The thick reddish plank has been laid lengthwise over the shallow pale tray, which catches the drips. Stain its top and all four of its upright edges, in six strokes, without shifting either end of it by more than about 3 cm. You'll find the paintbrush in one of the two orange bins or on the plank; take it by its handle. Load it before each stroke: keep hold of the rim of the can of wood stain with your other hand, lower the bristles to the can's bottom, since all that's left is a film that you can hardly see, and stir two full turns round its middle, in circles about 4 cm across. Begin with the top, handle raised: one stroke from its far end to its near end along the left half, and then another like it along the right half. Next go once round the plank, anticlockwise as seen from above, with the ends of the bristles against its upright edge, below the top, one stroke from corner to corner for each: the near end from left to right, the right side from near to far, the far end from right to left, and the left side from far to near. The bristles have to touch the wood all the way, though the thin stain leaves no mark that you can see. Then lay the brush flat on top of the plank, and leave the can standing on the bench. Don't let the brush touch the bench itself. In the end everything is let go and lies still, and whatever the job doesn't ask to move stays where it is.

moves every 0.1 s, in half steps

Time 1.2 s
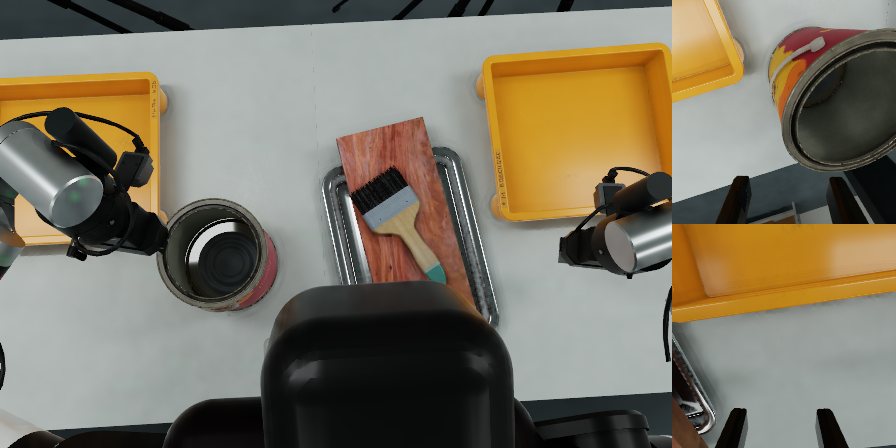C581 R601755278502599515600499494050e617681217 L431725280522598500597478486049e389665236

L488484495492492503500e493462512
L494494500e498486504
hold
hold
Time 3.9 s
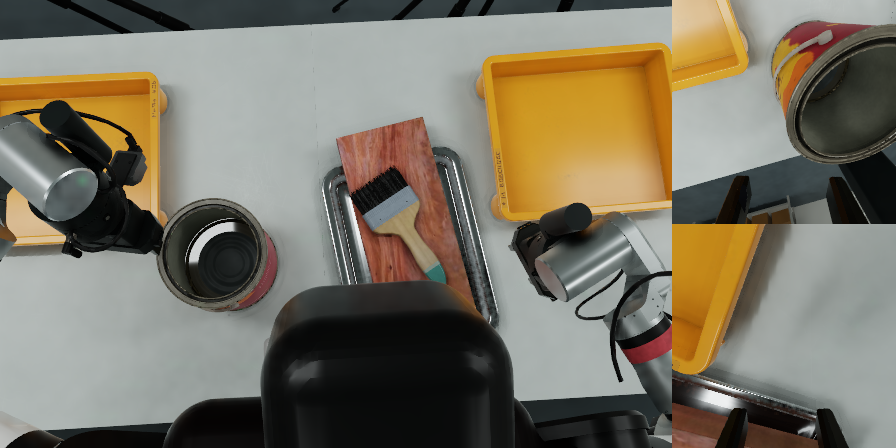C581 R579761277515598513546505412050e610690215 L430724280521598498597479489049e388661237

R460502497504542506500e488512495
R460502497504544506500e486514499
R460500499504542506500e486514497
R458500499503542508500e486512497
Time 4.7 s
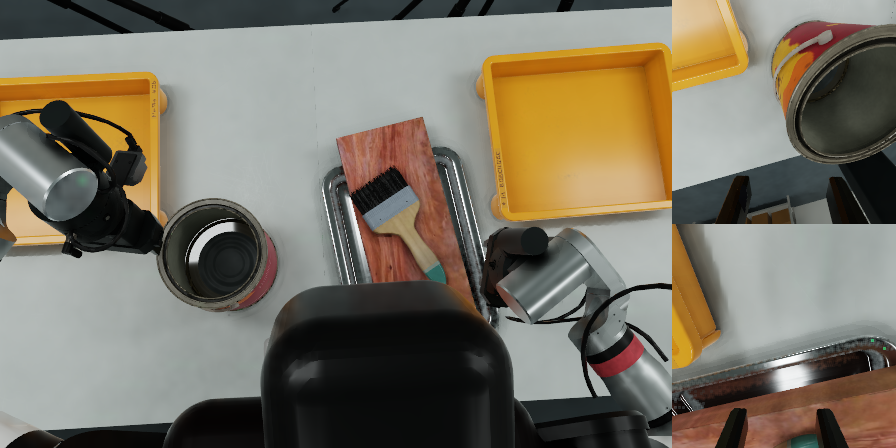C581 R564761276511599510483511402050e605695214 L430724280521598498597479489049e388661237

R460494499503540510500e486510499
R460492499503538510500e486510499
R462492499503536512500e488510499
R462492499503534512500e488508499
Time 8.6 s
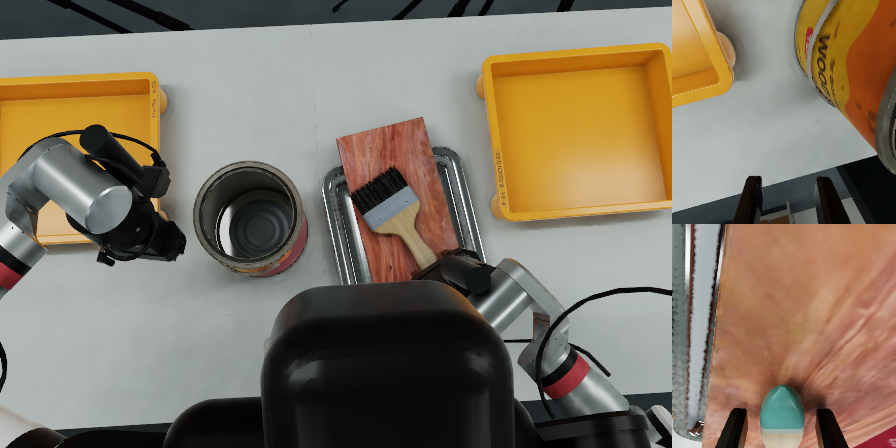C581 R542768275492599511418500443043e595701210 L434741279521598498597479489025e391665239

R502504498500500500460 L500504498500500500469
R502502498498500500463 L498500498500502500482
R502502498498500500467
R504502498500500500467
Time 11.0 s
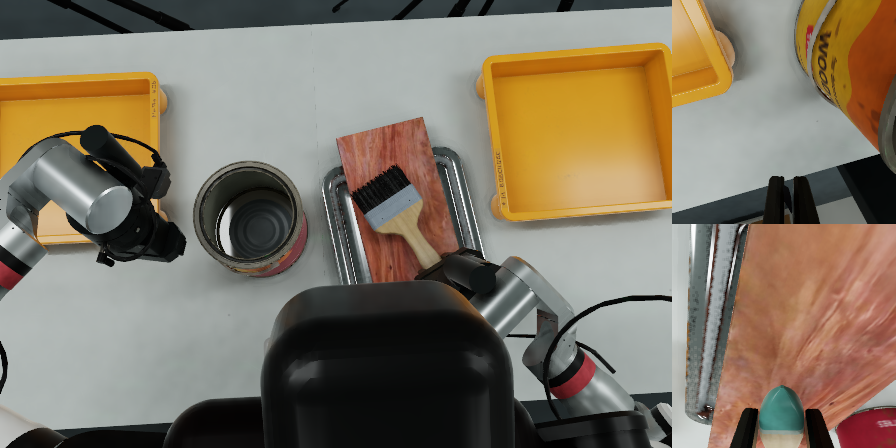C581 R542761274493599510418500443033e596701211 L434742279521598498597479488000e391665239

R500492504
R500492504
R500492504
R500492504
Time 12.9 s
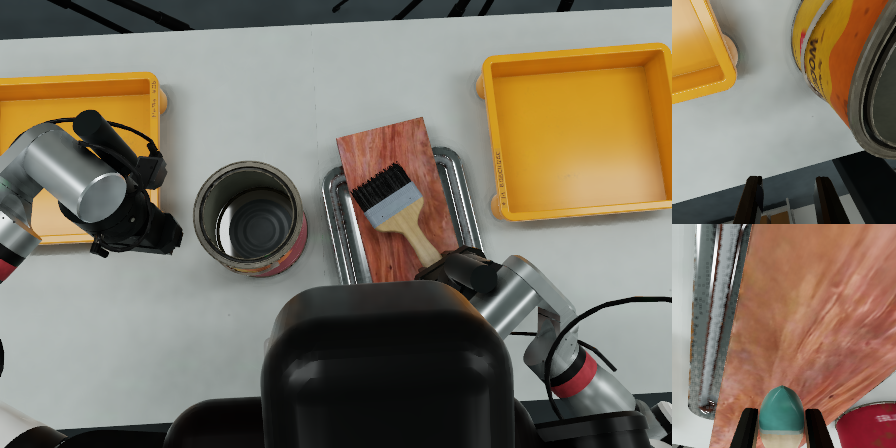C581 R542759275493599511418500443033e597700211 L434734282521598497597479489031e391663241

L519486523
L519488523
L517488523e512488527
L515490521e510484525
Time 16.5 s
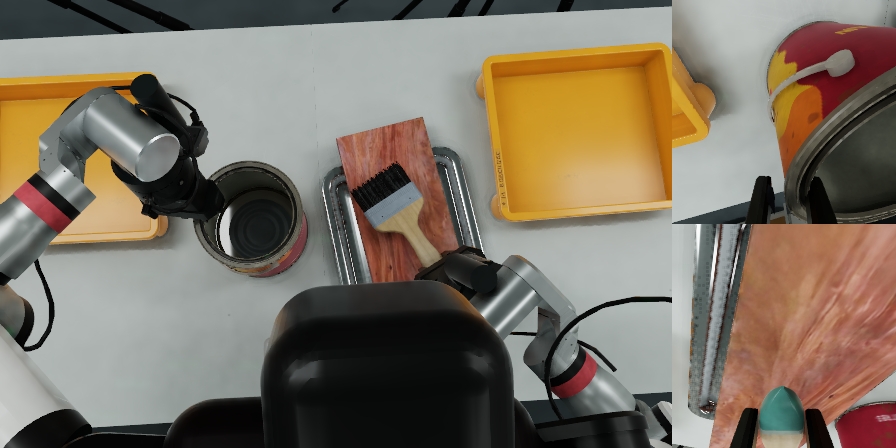C581 R542759275493599511418500443033e597700211 L447741294521598498597479489014e403666255

L500502500500500500482
L502502500500500500491
L502502500500500500491
L502502500500500500491
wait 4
R495490510502494502490e503498508
R478458537510476505490e510494535
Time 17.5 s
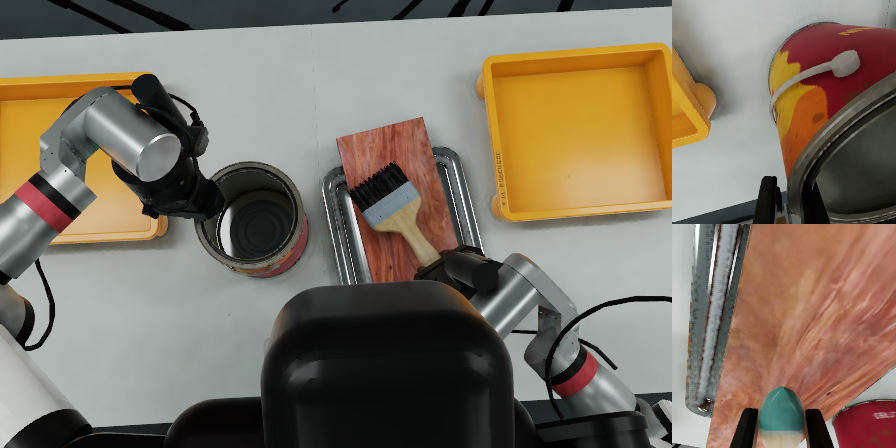C581 R541757276491599511420500440033e597700214 L447741295521598498597479489010e403666255

R456416565520456507490e515488569
R439380580530440508490e518480595
R433356576536428506490e519468607
R436348560540424503490e515460607
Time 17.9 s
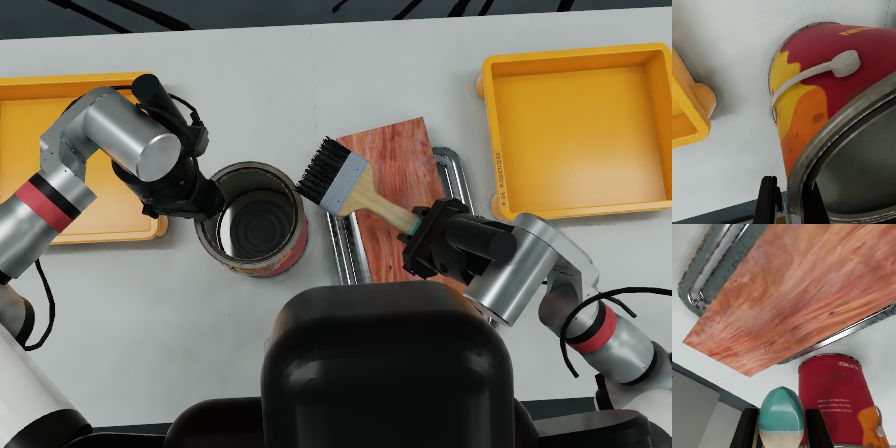C581 R528732290478595524455512411033e600696231 L447741295521598498597479489010e403666255

R445358540538432499490e512456595
R459386519532446496490e507458577
R475428508522466497490e505470546
R492472503508486499490e503488518
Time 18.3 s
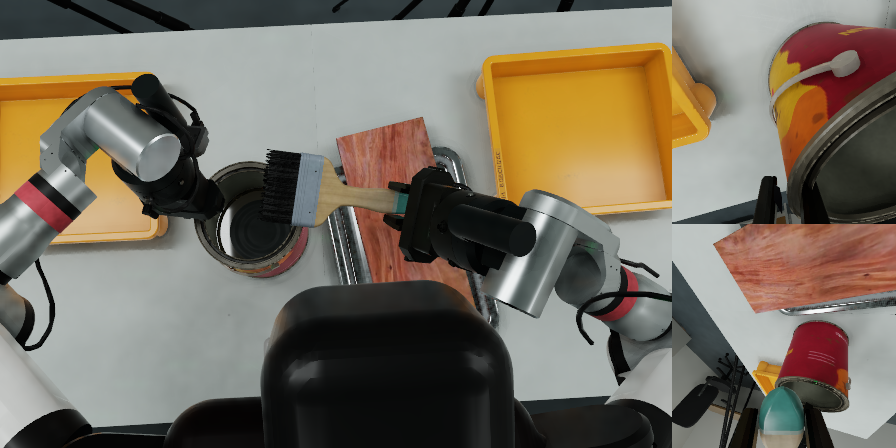C581 R521713293470590533486530406033e602689244 L447741295521598498597479489010e403666255

R500496502
hold
hold
hold
R496500504502498500490e500500502
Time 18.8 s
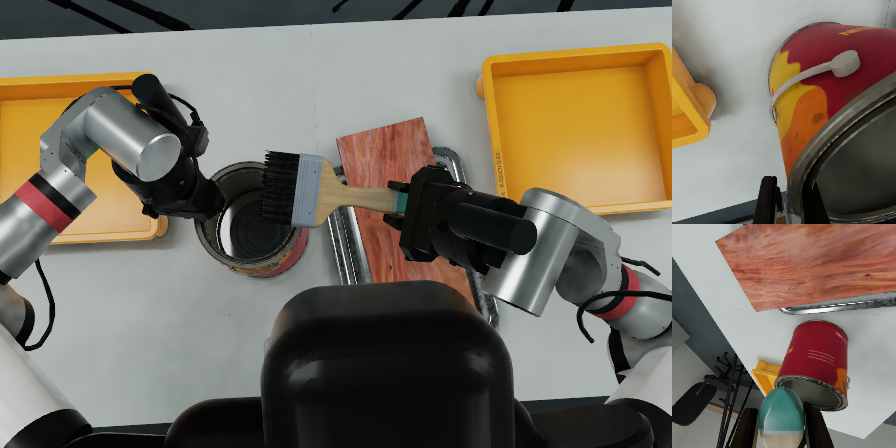C581 R521713294469589533488530406033e602688245 L447741295521598498597479489010e403666255

R482494507508490501490e497496510
R463486512516480501490e493492522
R445478516524472500490e490486533
R431472519530464500490e485480545
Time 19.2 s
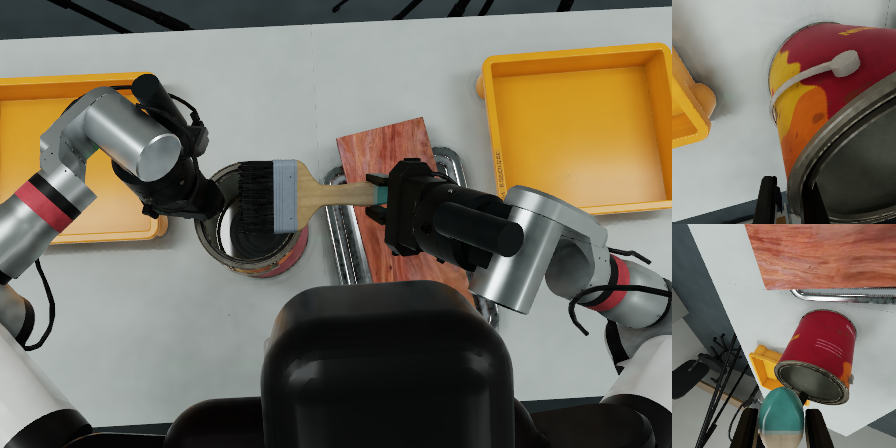C581 R511709296463584539503543410033e600686250 L447741295521598498597479489010e403666255

R417466519538454499490e483474551
R411462516546448497490e480468555
R403458512552444495490e478460559
R403458506557442494490e474452560
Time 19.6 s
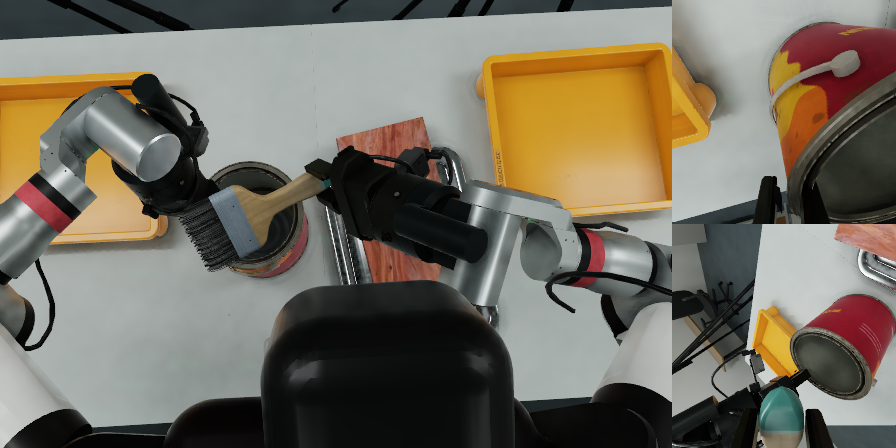C581 R492701299447570549535570438033e596679261 L447741295521598498597479489010e403666255

R404458500561440492490e472446560
R408462494565440490490e472440558
R415468488569438489490e472434554
R425474483573438487490e473430548
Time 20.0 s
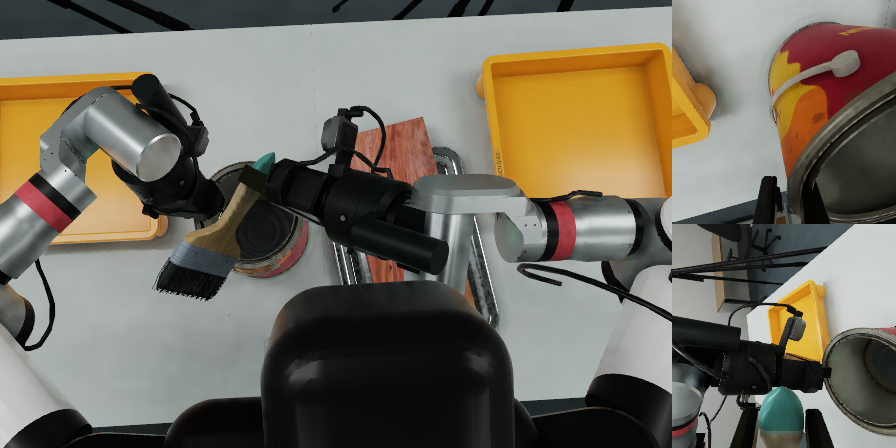C581 R473693297428549549556583498033e590667272 L447741295521598498597479489010e403666255

R437478484573440487490e475426542
R449484485573440485490e476422536
R463490488573444485490e478422529
R475496490569448487490e480426523
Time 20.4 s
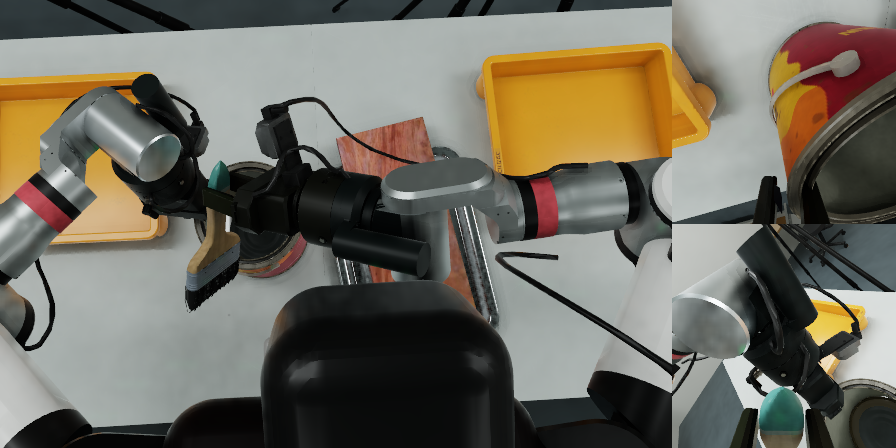C581 R463690293413533536549561562033e586652279 L447741295521598498597479489010e403666255

R484500493565450486490e483428517
R494500498561456486490e485432511
R502500502557460488490e488436505
R508502505549464489490e490444501
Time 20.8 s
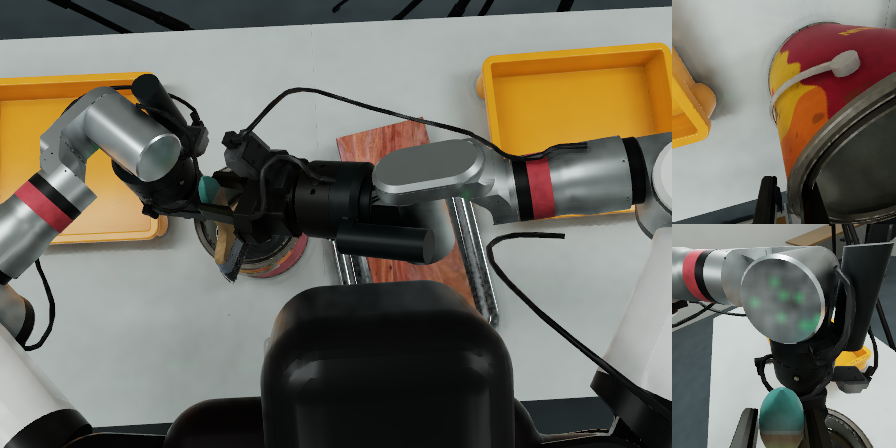C581 R461689291406529519526523594033e583639281 L447741295521598498597479489010e403666255

R511504509541472489490e492452499
R511502509533476492490e494462498
R510500507524482494490e496472498
R508502507514492497490e500484498
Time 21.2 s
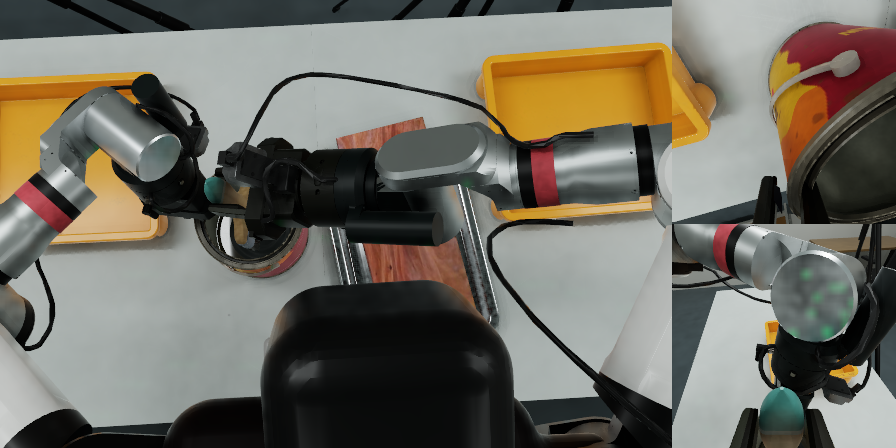C581 R463690292405531511512501599033e582632281 L447741295521598498597479489010e403666255

R504500504e500494498
R504502504
R502500504
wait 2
R502512502
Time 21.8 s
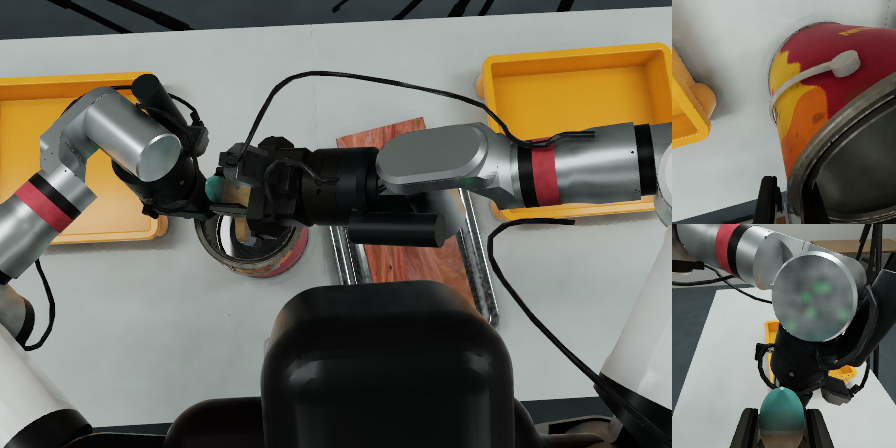C581 R464690292405531511511500599033e582632281 L447741295521598498597479489010e403666255

R502524502
R500532500
R498530498
R498530498
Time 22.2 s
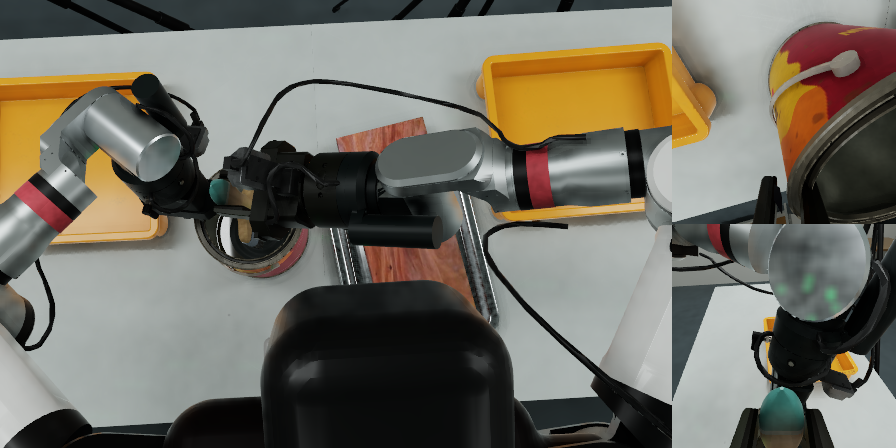C581 R464696292405531511511500599033e582637281 L447741295521598498597479489010e403666255

R500530498
R500530500
R500518500
R498518498
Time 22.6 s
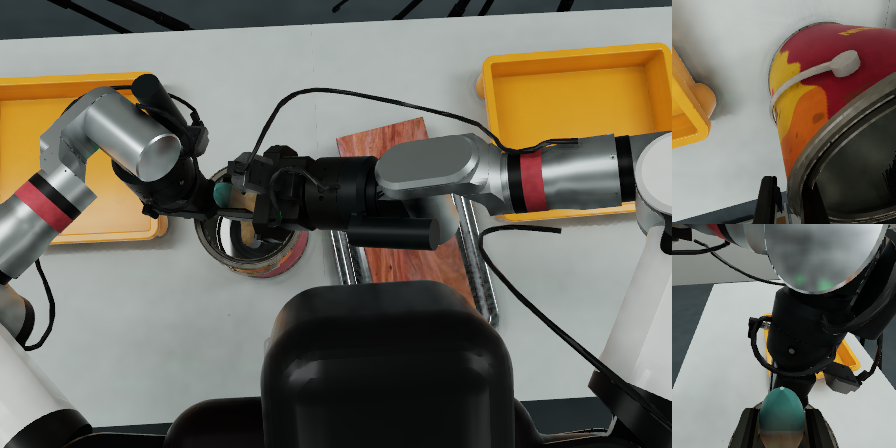C581 R464701293405531511511500599033e582642282 L447741295521598498597479489010e403666255

R498524498
R500532498
R500530500
R498530498
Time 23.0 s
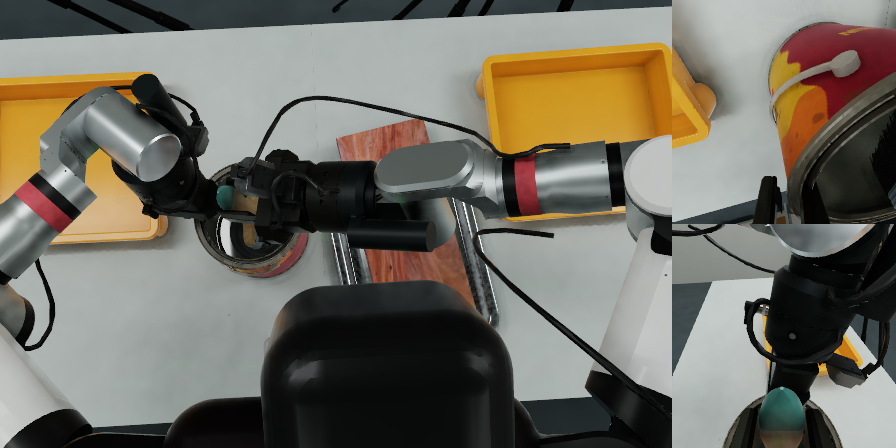C581 R464706293406531511512500599033e581647281 L447741295521598498597479489010e403666255

R498530498
R498530498
R500518498
R500518498
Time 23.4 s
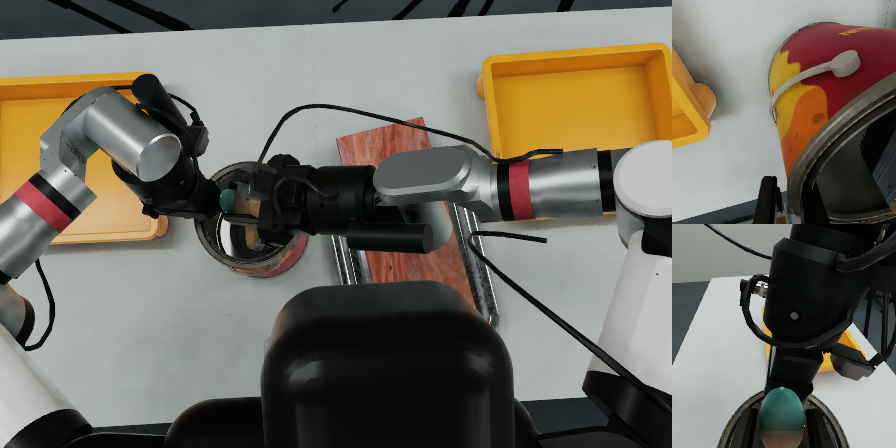C581 R464711293406531511512500599033e581652281 L447741295521598498597479489010e403666255

R498522498
R498530498
R498530498
R498530498
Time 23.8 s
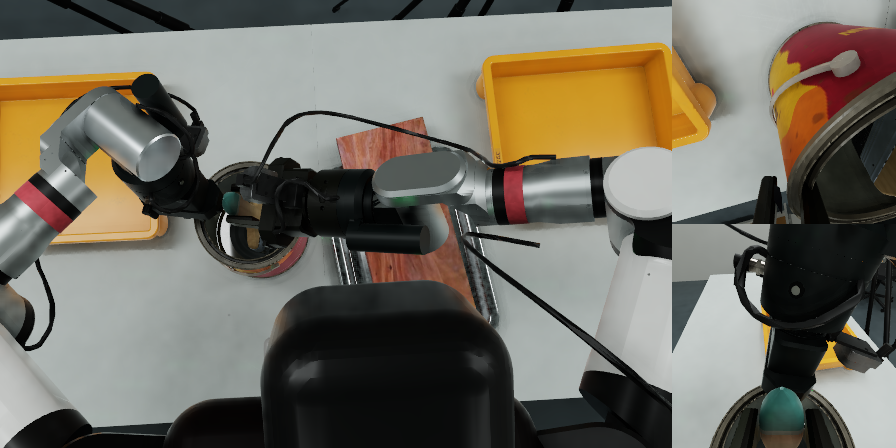C581 R464717293406531511511500599033e581656280 L447741295521598498597479489010e403666255

R498530498
R498528498
R500518498
R500518498
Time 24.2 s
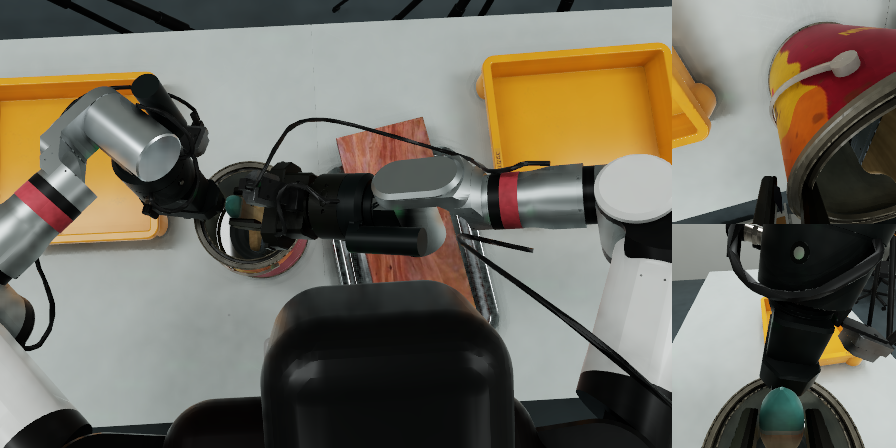C581 R464722293406531511511500599033e580661279 L447741295521598498597479489010e403666255

R498524498
R498530498
R498528496
R498528498
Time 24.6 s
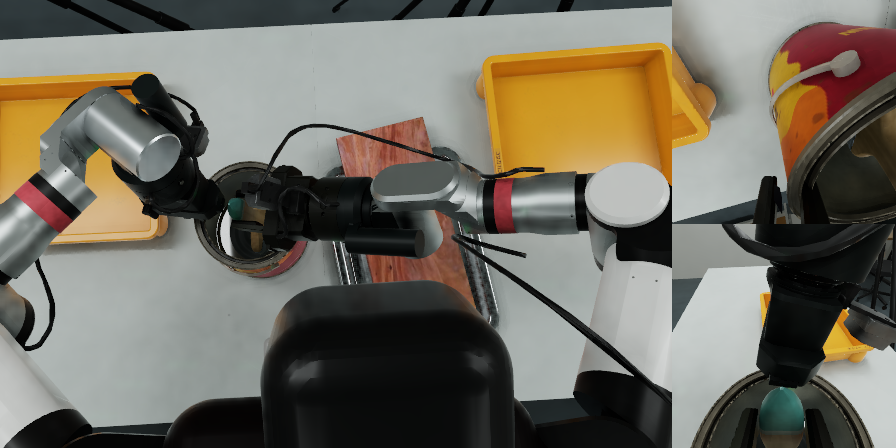C581 R464728293406531511511500599033e579665278 L447741295521598498597479489010e403666255

R498526498
R500524498
R498520498
R494518498498500496490
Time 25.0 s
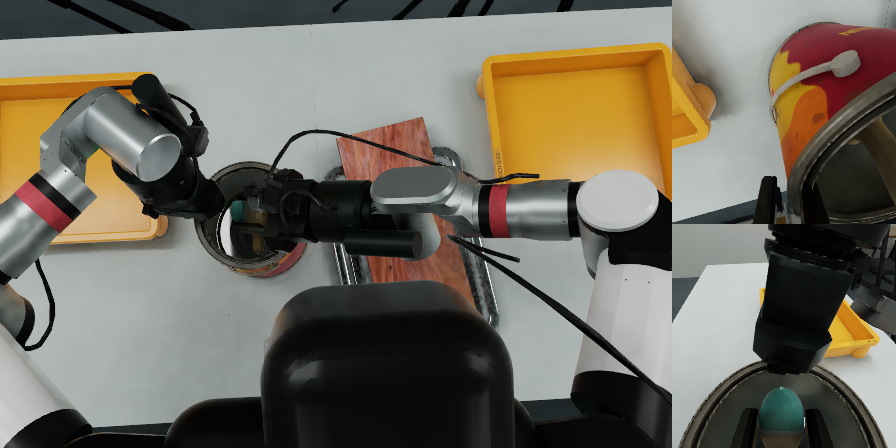C581 R464732293406531511512500599033e578669277 L447741295521598498597479489010e403666255

R490514499
R490510499500500496490
R492512499500500496490
R492510499498500496490
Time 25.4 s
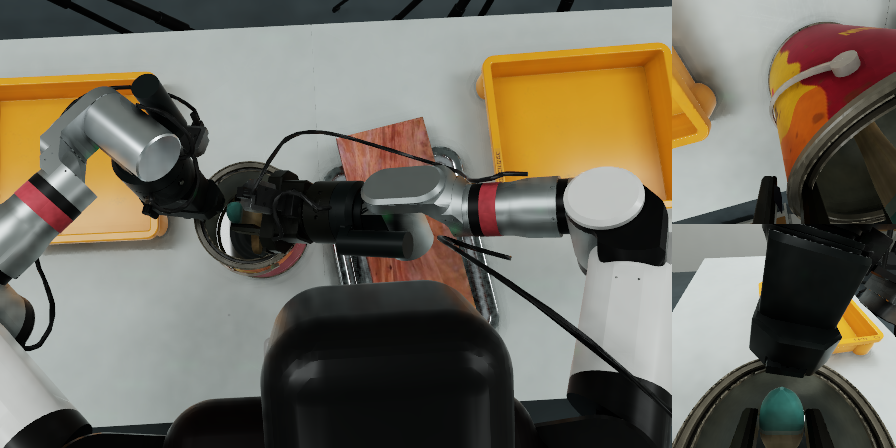C581 R462735293407534511512500599033e575668278 L447741295521598498597479489010e403666255

R492510499
R492508499500500496490
R494508498
R494506500500498498490
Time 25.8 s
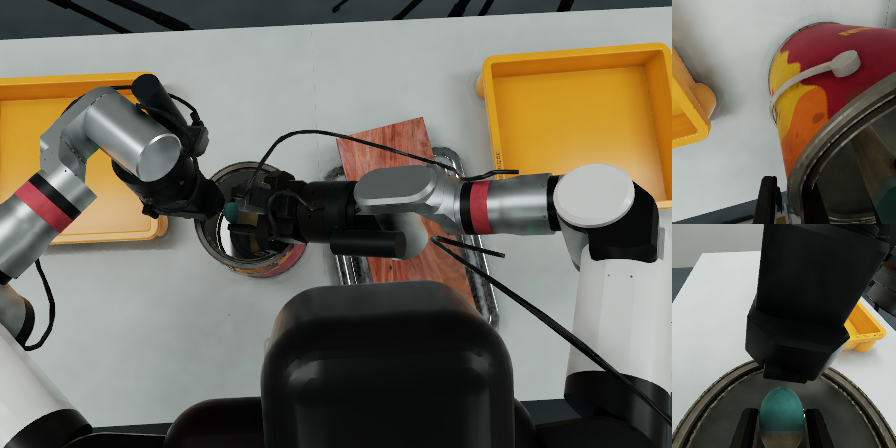C581 R461736293407536511511499599033e573668279 L447741295521598498597479489010e403666255

R496506500498500498490
R494504500
R494504498500500498490
R496506498
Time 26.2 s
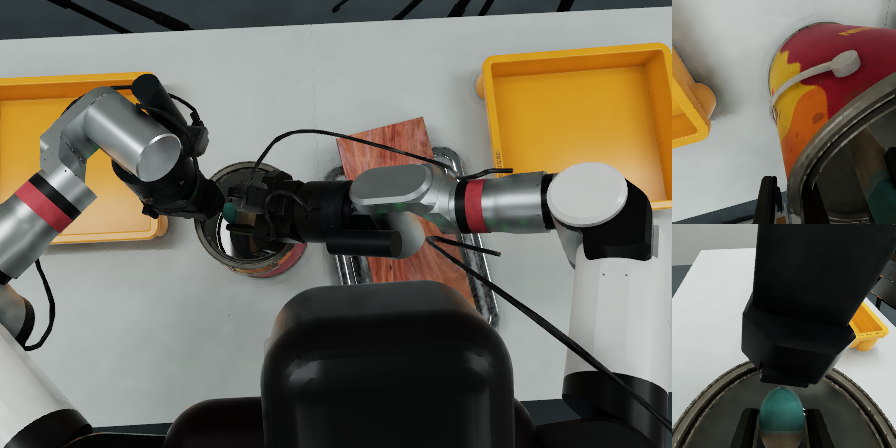C581 R460737293408538511512500599033e571667279 L447741295521598498597479489010e403666255

R496504498498500498490
R496506498
R496504500
R496504498500500498490
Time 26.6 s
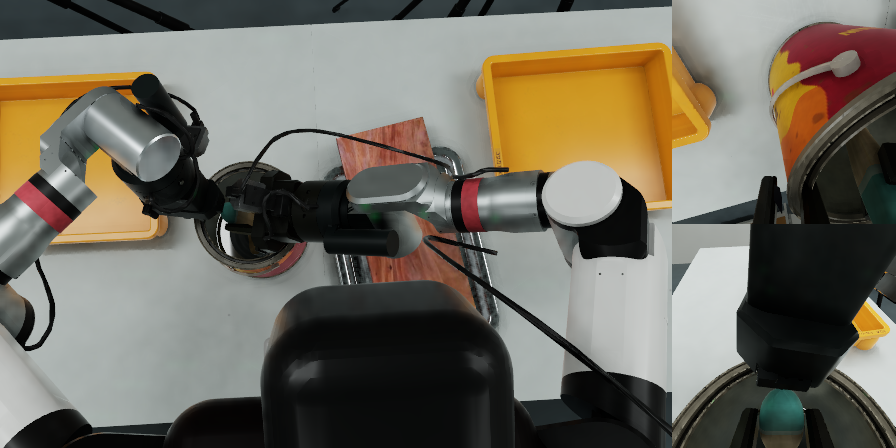C581 R460738293408539511512500599033e570667279 L447741295521598498597479489010e403666255

R498504498
R498502498
R498504496
R498506498
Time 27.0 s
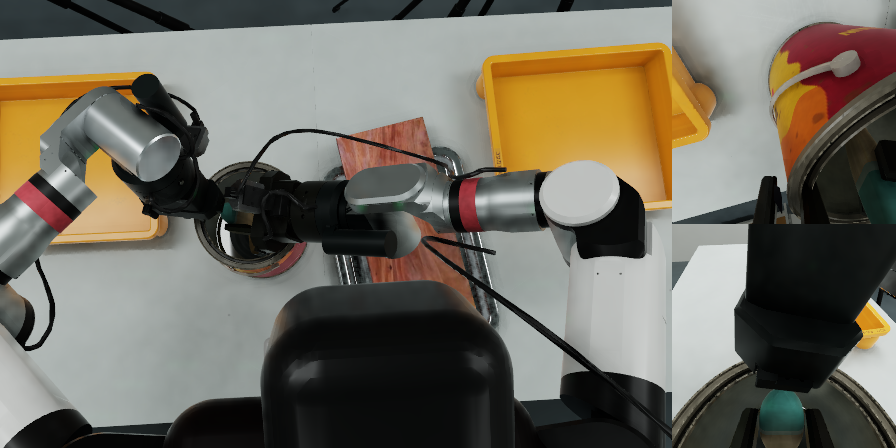C581 R460739293409539511512500599033e570667279 L447741295521598498597479489010e403666255

R498506496
R500508498
R500506496
R502506496
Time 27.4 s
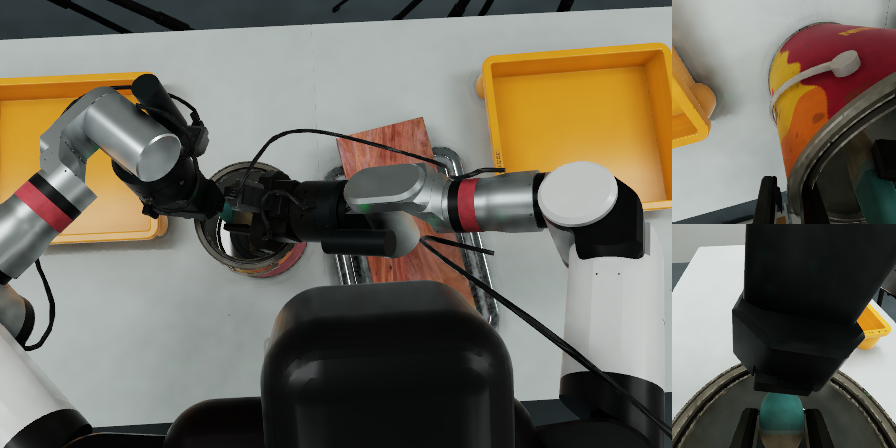C581 R459739293408539511512500599033e569668279 L447741295521598498597479489010e403666255

R502506496
R502506496
R502506496
R502506496
R502506496
R502504498
R502504498
R502506498
R502506498
R502504498
R502504498
R502498498
R502490498
R502490498
R498490502
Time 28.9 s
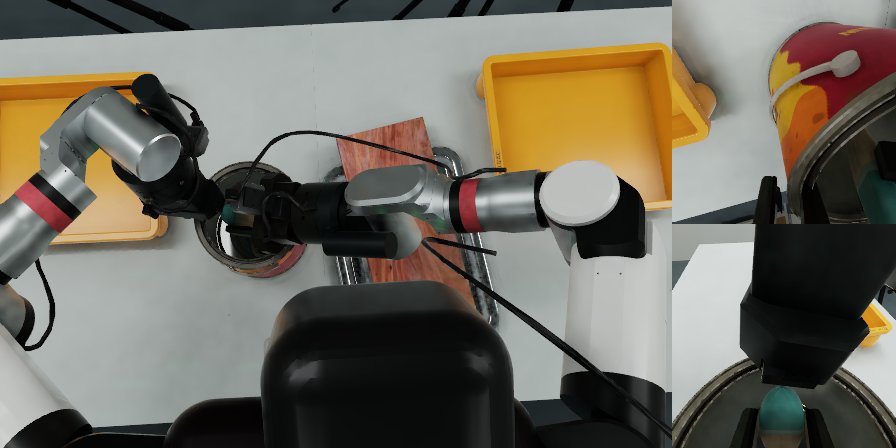C581 R460739293409540511512500599033e570667279 L447741295521598498597479489010e403666255

R496492502
R496492502
R496492502
R496492502
R496492504
R498494502
hold
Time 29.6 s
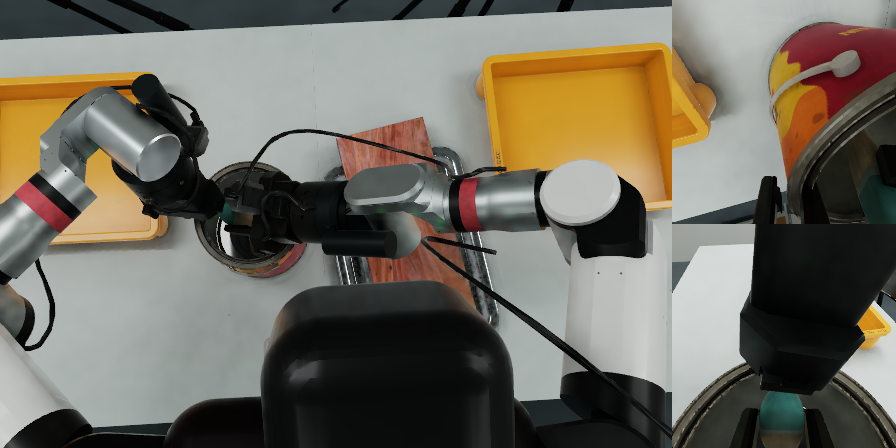C581 R460738293409539511512500599033e570667280 L447741295521598498597479489010e403666255

hold
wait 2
R497500512502500502490
R494498524502498504490
R497500522
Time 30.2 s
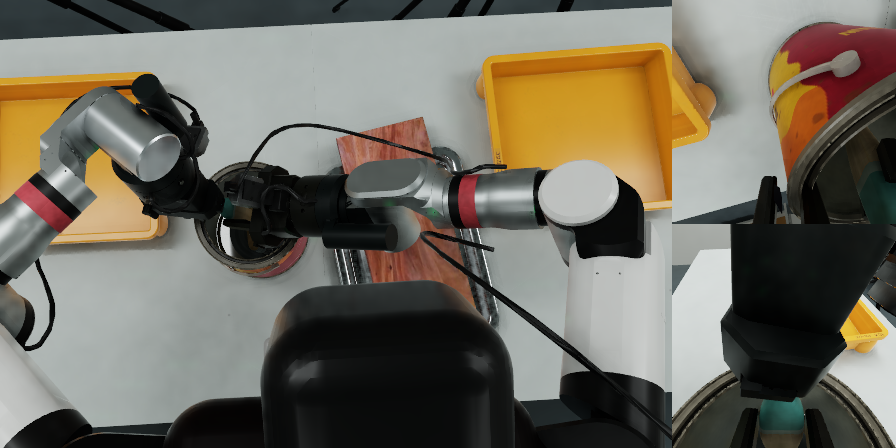C581 R459738295408538510511500599033e569667279 L447741295521598498597479489010e403666255

R495500516504500504490
R493498516503500508490
R491498511501500510490
R490498505501502512490
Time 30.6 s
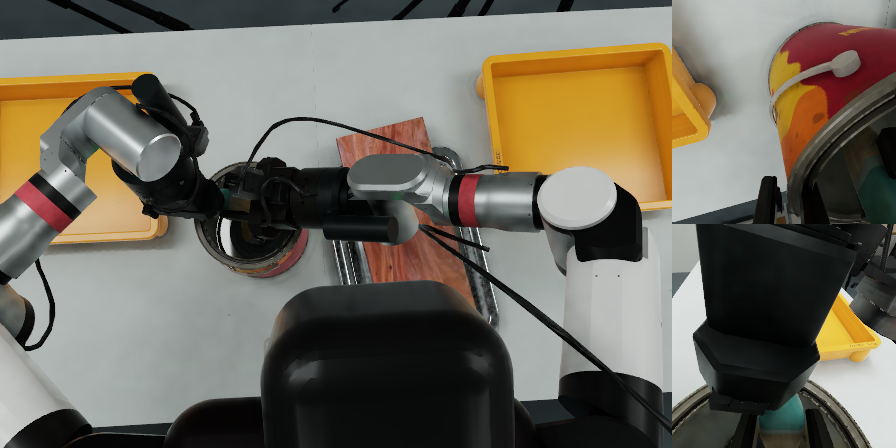C581 R457737298406532511511498599033e569671278 L447741295521598498597479489010e403666255

R486500493501500512490
R489504485499500510490
R489502479497500508490
R492502475498500506490
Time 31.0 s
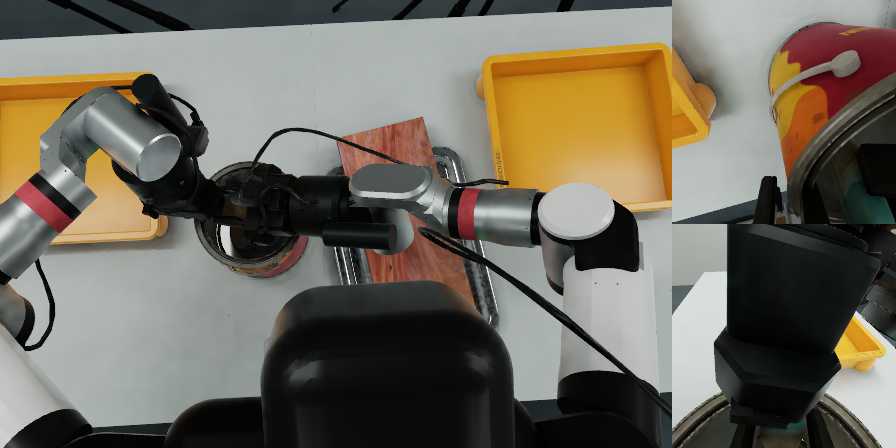C581 R455737295404525511511499599033e570677274 L447741295521598498597479489010e403666255

R496502470498500502490
R500502468496500498490
R504502474496500494490
R507504478497500490490
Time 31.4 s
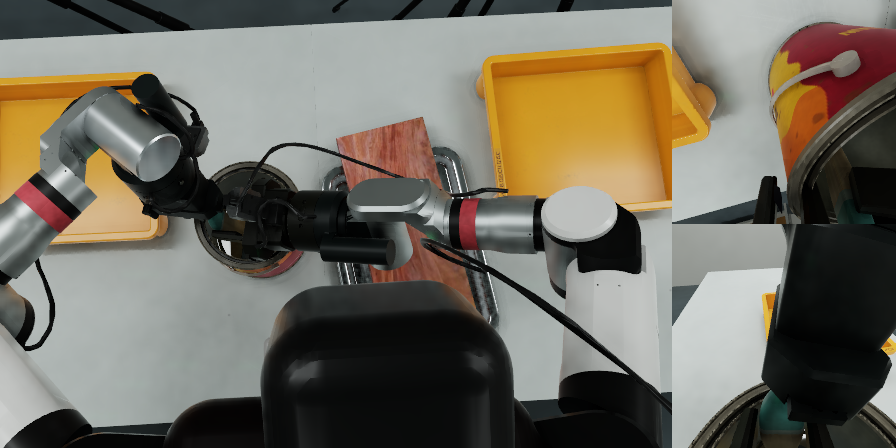C581 R455737290405528511512501599033e571677274 L447741295521598498597479489010e403666255

R511502489499498488490
R514504495499498488490
R514504507501500488490
R513506511501500488490
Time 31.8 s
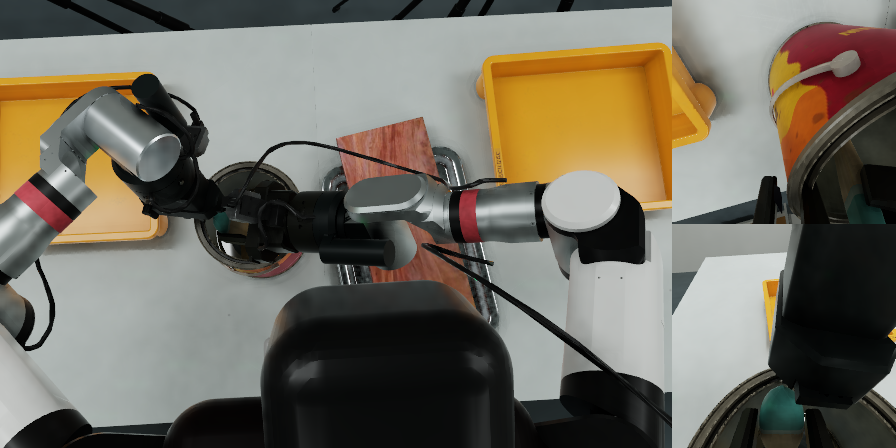C581 R457738290407536510512501599033e571671278 L447741295521598498597479489010e403666255

R511504521503500492490
R508504527502498494490
R506502530502500498490
R502498530504500500490
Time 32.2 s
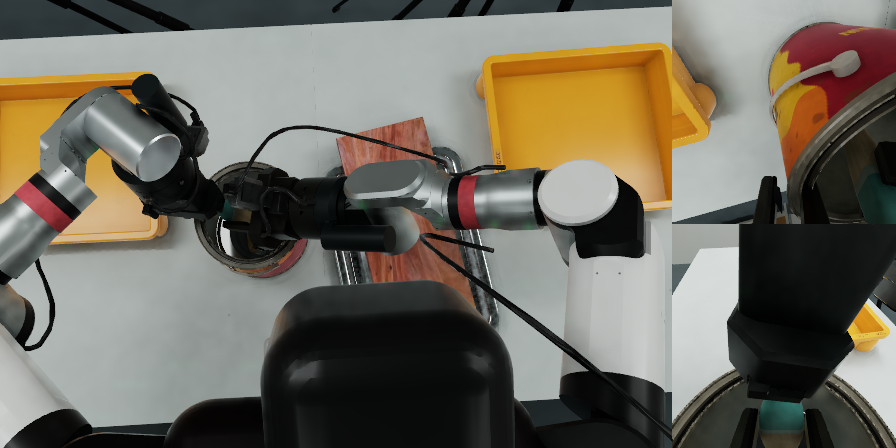C581 R459738295408538511511500599033e569667279 L447741295521598498597479489010e403666255

R496498524504500506490
R493498522505500508490
R489500509501500510490
R488498503501500512490
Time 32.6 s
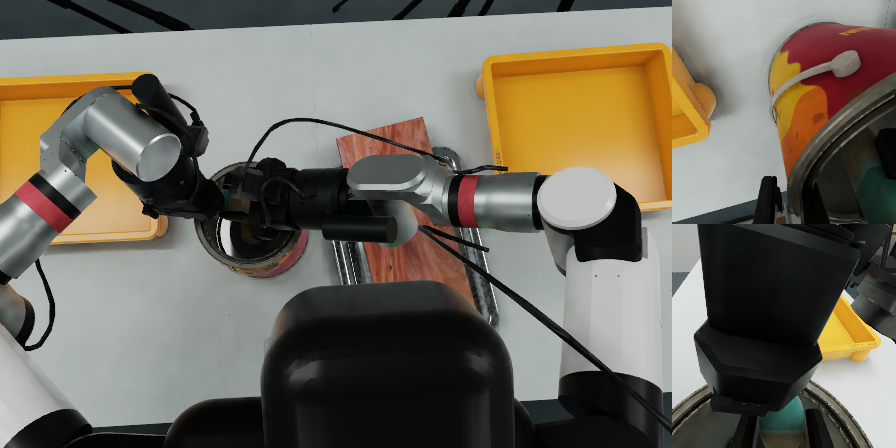C581 R457737298406532511511498599033e569671278 L447741295521598498597479489010e403666255

R488500493501500512490
R489502487499500510490
R489502479497500508490
R492502475498500506490
